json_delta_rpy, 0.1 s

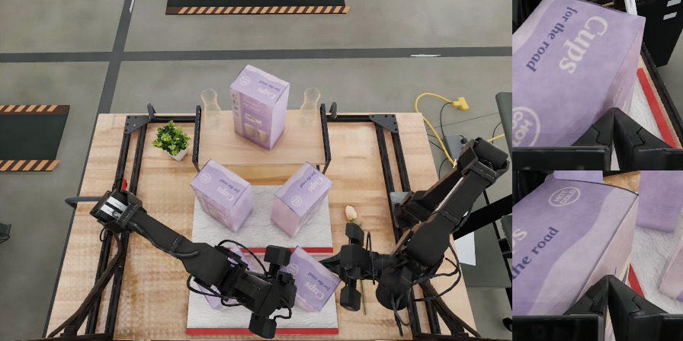R -183 -143 216, 13 83 -54, 97 -21 -8, 0. L -247 -65 215, -7 -72 -69, -96 23 -14, 0. Camera -303 11 1023, 42 1 -91, 0 -100 -1

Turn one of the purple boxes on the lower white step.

{"right": {"position": {"x": -3.4, "y": -1.8, "z": 0.5}, "rotation": {"roll": 0.4, "pitch": -0.8, "yaw": -0.5}}, "left": {"position": {"x": 0.9, "y": 2.0, "z": 0.8}, "rotation": {"roll": 0.9, "pitch": 0.9, "yaw": -0.7}}}
